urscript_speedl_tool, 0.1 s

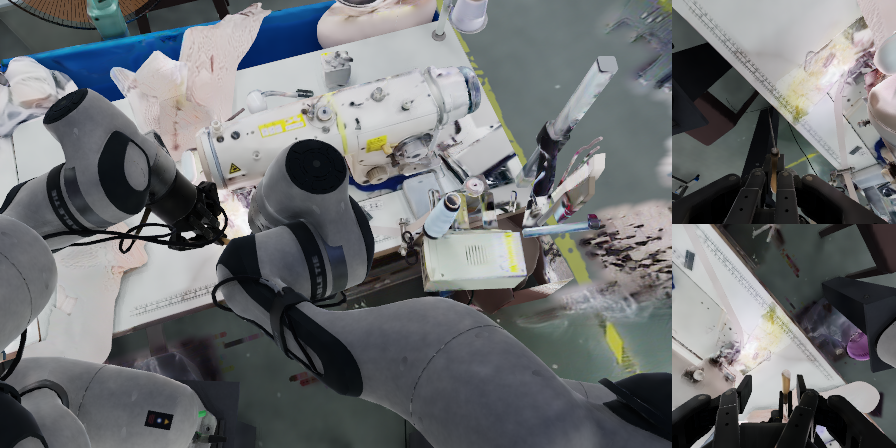R -112 890 334, -28 95 11, -37 0 -93, 53. L -189 935 350, 41 90 -17, 37 1 93, 10. Camera 1139, 2 93 37, 100 -2 0

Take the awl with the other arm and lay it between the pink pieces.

speedl(in_tool([0.018, -0.006, -0.056, 0.03, 0.00, 0.02]), a=5) # right
rq_move(84) # right
speedl(in_tool([0.210, -0.145, 0.046, 0.00, 0.00, 0.00]), a=5) # left
rq_move(255) # left
